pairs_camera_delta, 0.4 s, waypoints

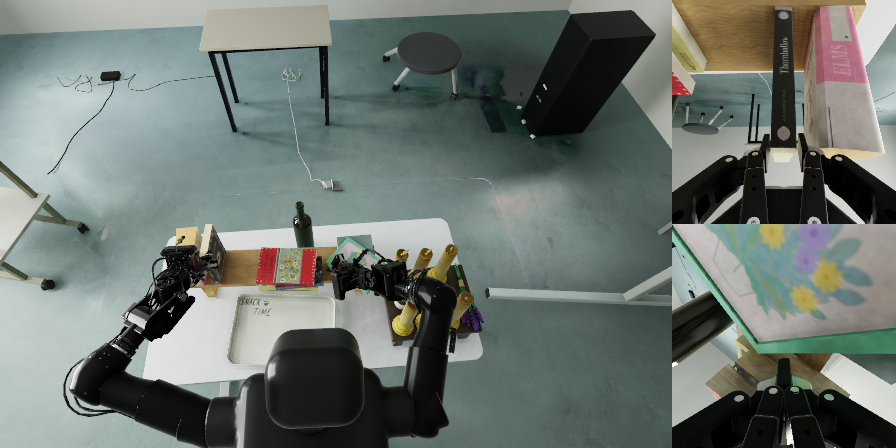R -20 162 1330, -54 -1 84, 15 98 11, 0. L -425 99 1204, -4 -29 96, -100 4 -3, 33. Camera 1383, 0 -53 -85

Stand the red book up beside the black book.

R: position x=-1 y=+1 z=+0 rotation rx=+0.2 ry=-0.2 rz=-0.7 | L: position x=+2 y=+13 z=-54 rotation rx=+0.3 ry=-0.2 rz=+0.1 grip=+5
